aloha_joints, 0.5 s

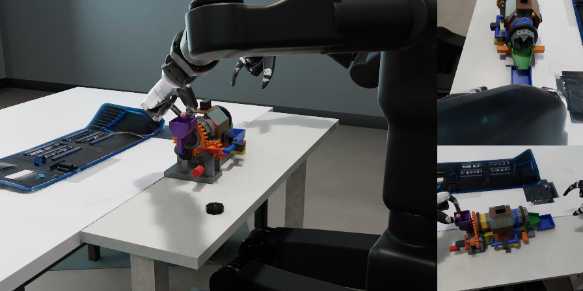R joints -46 -29 11 3 -38 27 71, 508 -176 152, -12 63 -77, 98 17 0, 76, tips -34 72 169, -36 163 177, -33 94 115, -52 95 113, -70 99 108. L joints -73 65 -87 -9 -39 21 1, 470 189 153, -9 -63 -77, 99 -12 -1, 14, tips 4 94 163, 5 134 174, 14 99 111, 32 102 111, 50 107 111. Camera -226 1169 466, 50 -81 -30, -85 -53 0
[-1.281, 1.127, -1.525, -0.149, -0.673, 0.372, 0.020, 0.16, 0.004, 0.094, 0.163, 0.005, 0.134, 0.174, 0.014, 0.099, 0.111, 0.032, 0.102, 0.111, 0.050, 0.107, 0.111, -0.807, -0.506, 0.189, 0.055, -0.658, 0.463, 1.236, 0.89, -0.034, 0.072, 0.169, -0.036, 0.163, 0.177, -0.033, 0.094, 0.115, -0.052, 0.095, 0.113, -0.070, 0.099, 0.108]

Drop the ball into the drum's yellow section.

[-1.353, 1.090, -1.640, -0.110, -0.729, 0.319, 0.085, 0.00, 0.004, 0.094, 0.163, 0.005, 0.134, 0.174, 0.014, 0.099, 0.111, 0.032, 0.102, 0.111, 0.050, 0.107, 0.111, -0.813, -0.508, 0.188, 0.059, -0.658, 0.464, 1.238, 0.95, -0.034, 0.073, 0.169, -0.036, 0.162, 0.178, -0.033, 0.094, 0.115, -0.052, 0.095, 0.113, -0.070, 0.099, 0.108]
